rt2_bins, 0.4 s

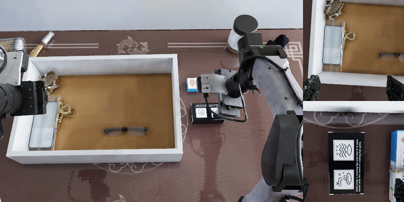R 339 -191 103, 5 35 -93, 100 -5 3, 93. L 272 273 309, 43 -1 -90, 1 -100 1, 74. Camera -4 -1 860, 42 0 -91, -5 -100 -2

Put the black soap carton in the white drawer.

0 130 120 125 126 129 128 0 128 128 128 128 128 128 54
